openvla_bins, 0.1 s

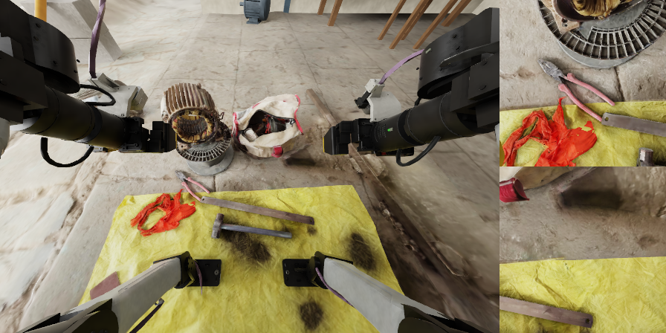R 244 -49 339, -3 7 100, 100 0 3, 94. L -241 -56 332, -1 4 100, 100 -1 1, 94. Camera 582, 0 -52 -85

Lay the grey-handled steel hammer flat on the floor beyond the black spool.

128 128 128 128 128 128 255 132 133 130 126 131 139 162
